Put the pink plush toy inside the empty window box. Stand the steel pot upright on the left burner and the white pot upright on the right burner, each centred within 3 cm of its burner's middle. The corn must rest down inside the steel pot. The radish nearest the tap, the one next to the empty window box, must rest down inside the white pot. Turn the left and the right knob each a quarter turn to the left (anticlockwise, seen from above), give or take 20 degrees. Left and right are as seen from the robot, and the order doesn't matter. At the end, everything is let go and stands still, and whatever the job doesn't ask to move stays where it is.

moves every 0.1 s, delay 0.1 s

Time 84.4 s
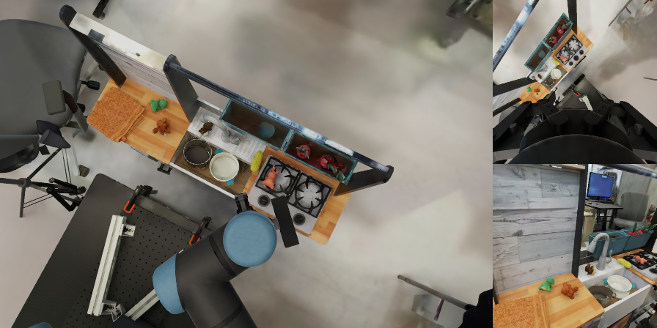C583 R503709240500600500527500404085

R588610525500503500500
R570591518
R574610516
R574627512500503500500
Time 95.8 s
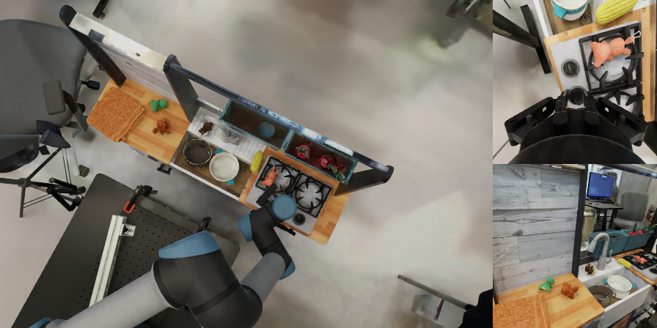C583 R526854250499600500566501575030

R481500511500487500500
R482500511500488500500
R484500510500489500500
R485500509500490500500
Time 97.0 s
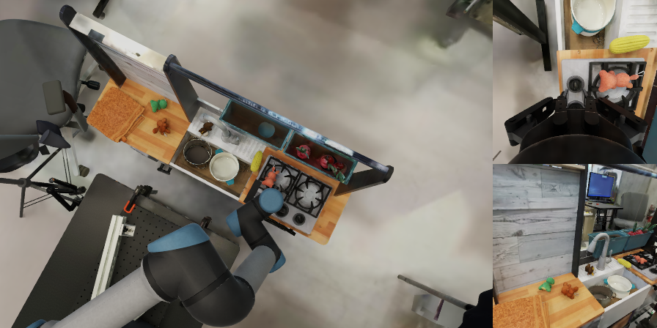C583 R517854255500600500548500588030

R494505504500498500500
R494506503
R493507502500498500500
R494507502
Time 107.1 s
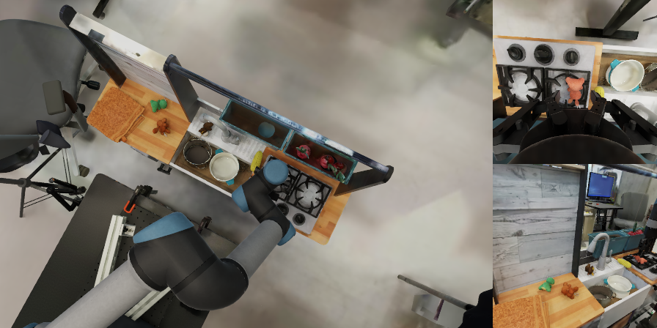C583 R521846276500600500409500541066

R498502500
R498501500
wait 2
R499505500
R499508500500501500500
R500511500500502500500
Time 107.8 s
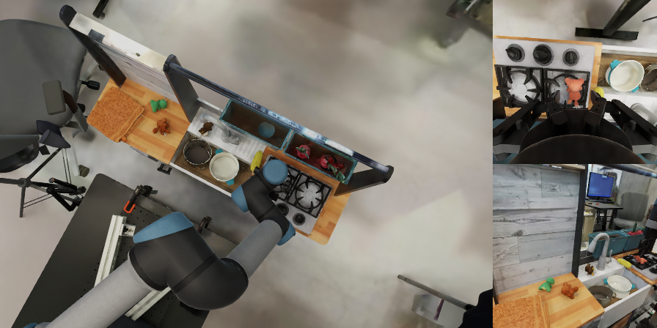C583 R520847276500600500409500541066

R500512500
R500512500
R500512501500502500500
R500511501
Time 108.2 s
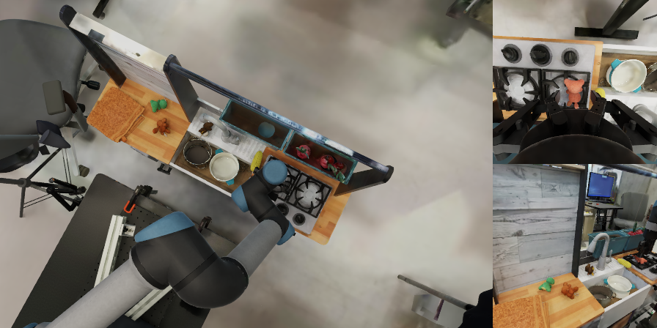C583 R520850276500600500409500542066

R500510501
R500509500500502500500
R500508500
R500508500
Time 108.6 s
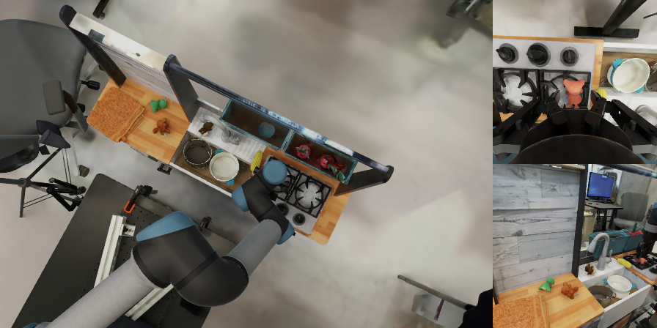C583 R520852276500600500410500543066

R500507500
R500506500
R500505500
R501505501
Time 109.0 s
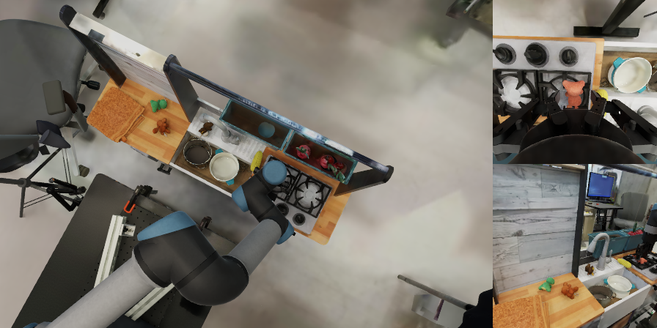C583 R520854276500600500410500544066

R501505501500501500500
R501505501
R500505500
R500505500
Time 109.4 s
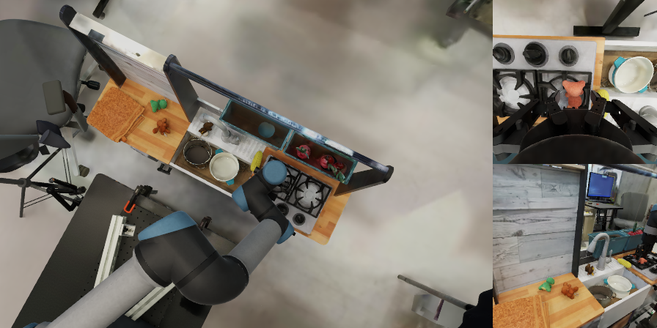C583 R520855277500600500410500544066

R500504500
R500504500
R500504500500501500500
R500505500
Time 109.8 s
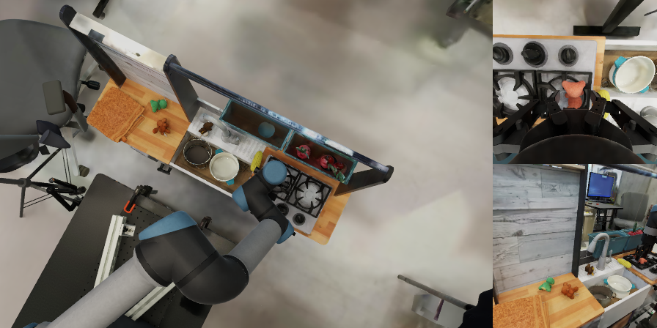C583 R520856277500600500411500545066

R500504500
R500503500
hold
hold
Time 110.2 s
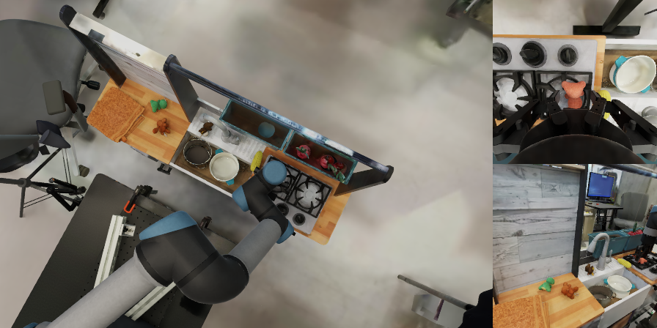C583 R520857277500600500411500545066

hold
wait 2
R500500500500500500460
R500500500500500500460
R500500500500500500460
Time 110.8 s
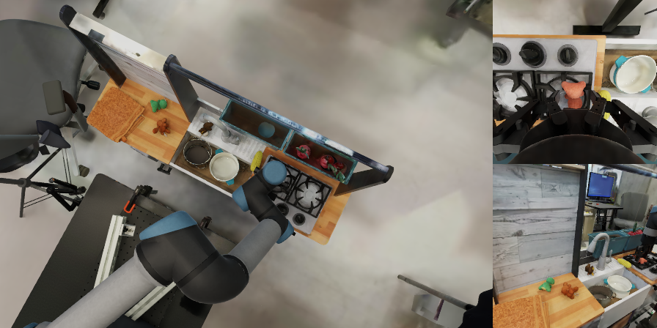C583 R520857277500600500411500545066

hold
R500499500500500500460
R500499500500500500460
R500499500500500500469
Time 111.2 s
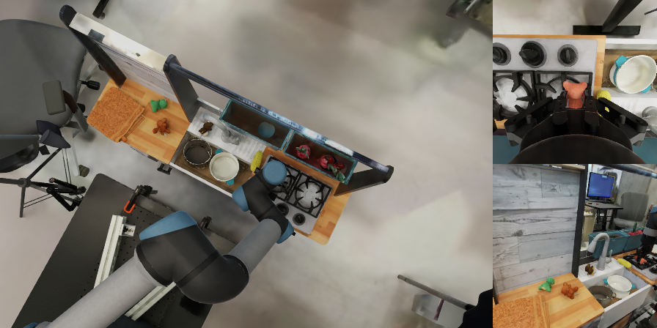C583 R520857277500600500411500545031

R500500500500500500469
R500499500500500500469
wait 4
R499494499501503500490
R498488497502505501490
R498482496503508501490
R498478495503509501490
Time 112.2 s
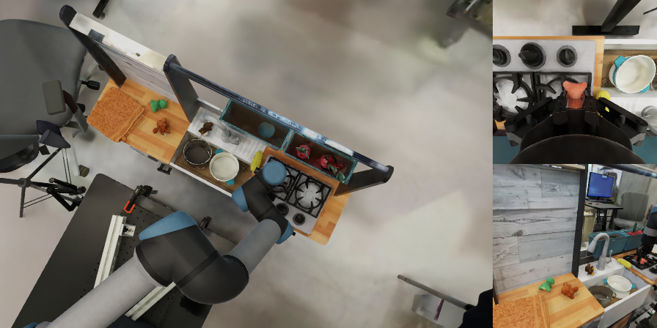C583 R520856276499600500412500547031

R500480496503508500490
R498480496503510500490
R496479496504513501490
R496482496504512501490
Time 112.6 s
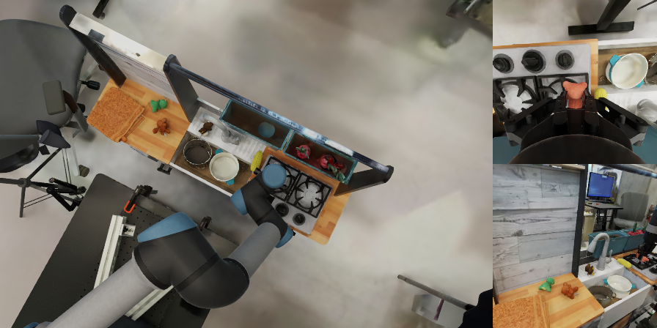C583 R519852275499600502415498553031

R494481496504514501490
R493480496504515501490
R494483496504513501490
R497486497503510500490
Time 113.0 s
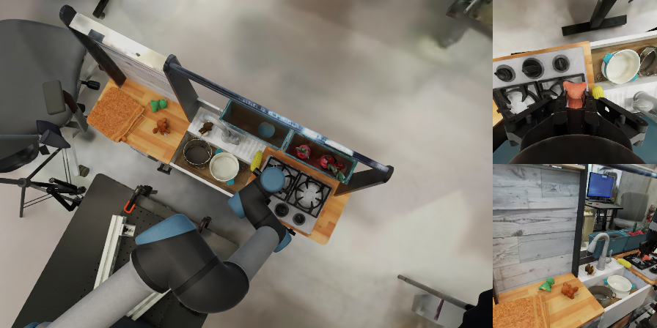C583 R517848274498600505422495562031

R499491498502506500490
R501494499501503500490
R502495500
R502496500
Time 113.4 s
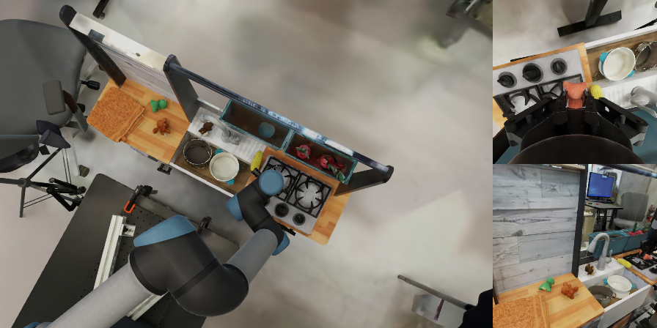C583 R516846273498600507426494567031

R502497500
R502497500
R502497500
R502497500
R502497500
R502498500
R502498500
hold
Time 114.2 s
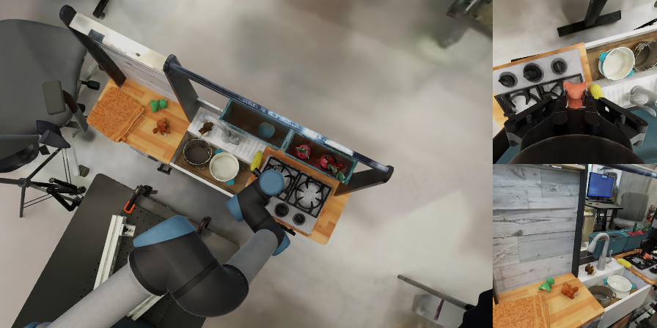C583 R516845273498600507426494567031

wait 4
R500500501501501500490
R499498503501503499490
R498495507502507499490
R496492511502511499490
R494488516503515498490
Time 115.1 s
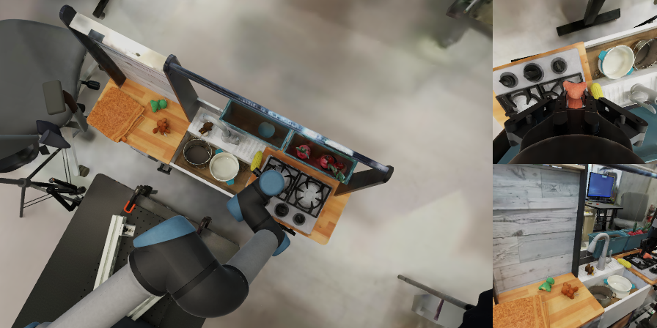C583 R516845274499600508428493569031

R491484520504520498490
R489480524505524498490
R487477528506528498490
R485474531507531498490
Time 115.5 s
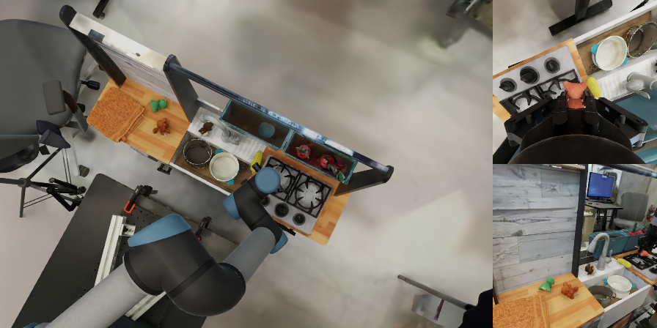C583 R515841278502599511439492579031

R483471533509533499490
R481469534510535499490
R479467535511536500490
R478466536512537501490
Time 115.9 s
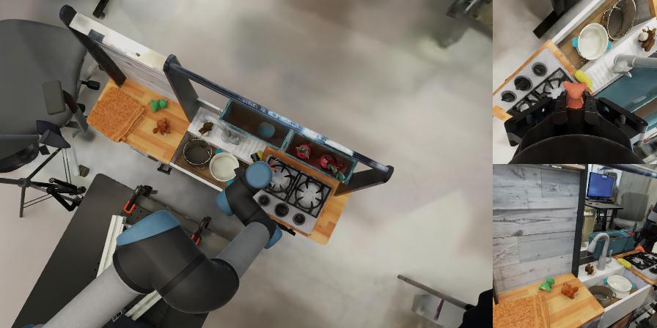C583 R511835285507598516463487592031

R477465536513537502490
R476465535513537503490
R475465534513536503490
R475466532513535504490
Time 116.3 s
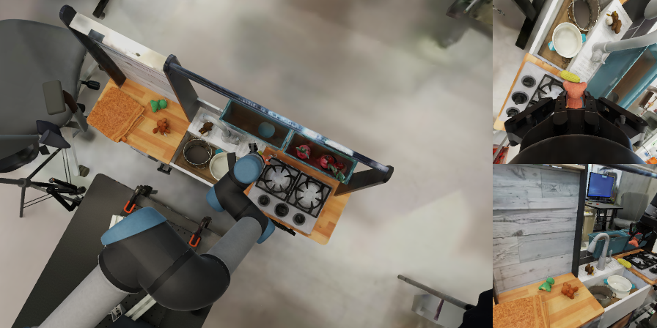C583 R506826294512597523493477597031

R475467530513533504490
R476469528513531505490
R477472525512528505490
R479475522511524505490
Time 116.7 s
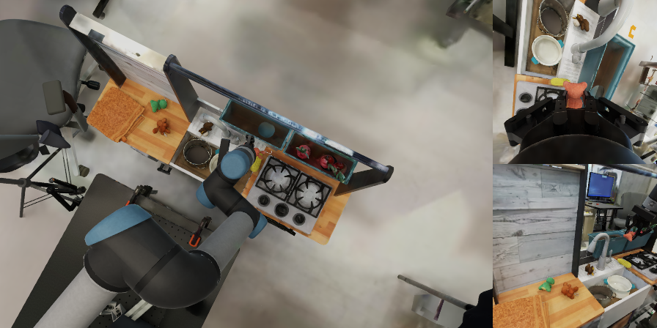C583 R501818301516594529521468592031

R482478519510520504490
R485482515508516504490
R489487511506512503490
R492492508504507502490
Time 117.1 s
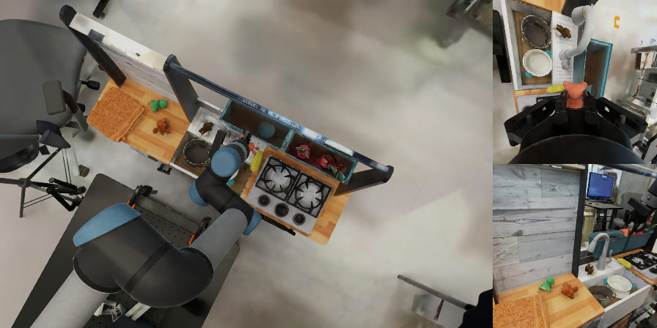C583 R497813305518592534539461584031

R495495505502504501490
R496497503
R497499502
R498499502
